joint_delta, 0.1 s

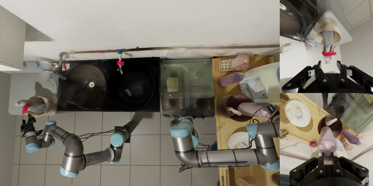R joints 12 -106 87 -99 -80 -18, 272 -726 536, 28 -41 -87, 84 55 1, 29. L joints 168 -62 93 -181 -124 15, 175 1071 333, 69 60 -41, -67 74 -4, 63. Camera 299 3 1531, 8 9 -99, 1 -100 -9

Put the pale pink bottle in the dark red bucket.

R500488546465501500472 L500500500500500500501
